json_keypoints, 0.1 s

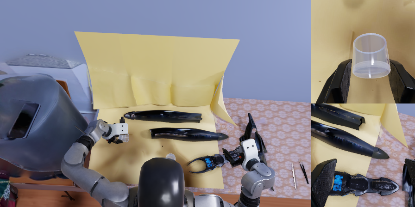R 231 -276 182, 73 33 -60, 39 -92 -2, 82. L 279 189 49, 7 -44 -90, -99 -15 0, 41. Camera -23 21 1053, 44 2 -90, 7 -100 1
{"right": {"points": [143.2, -315.1, 253.6, 211.0, -229.0, 182.8, 250.9, -323.1, 180.3]}, "left": {"points": [270.6, 241.3, 156.1, 248.8, 184.1, 48.5, 308.7, 193.2, 48.6]}}

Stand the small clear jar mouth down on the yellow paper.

{"right": {"points": [143.2, -315.1, 253.7, 211.0, -229.1, 182.8, 250.8, -323.2, 180.5]}, "left": {"points": [279.0, 221.3, 162.8, 257.7, 187.9, 47.1, 305.3, 189.5, 47.6]}}
